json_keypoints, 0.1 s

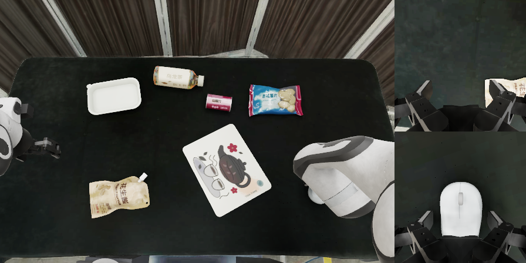R 312 -404 21, 0 0 -100, -25 -97 0, 82. L 331 433 166, -1 0 -100, 15 -99 0, 85. Camera 149 -7 872, 37 1 -93, 5 -100 1
{"right": {"points": [311.6, -404.3, 140.6, 324.5, -355.0, 20.5, 299.2, -454.0, 20.6]}, "left": {"points": [332.1, 433.4, 286.4, 338.8, 381.6, 166.3, 323.1, 485.3, 166.4]}}

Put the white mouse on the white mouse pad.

{"right": {"points": [311.4, -404.6, 139.3, 319.1, -375.0, 19.3, 304.0, -434.6, 19.4]}, "left": {"points": [332.5, 433.3, 286.2, 339.1, 381.5, 166.1, 323.4, 485.3, 166.3]}}
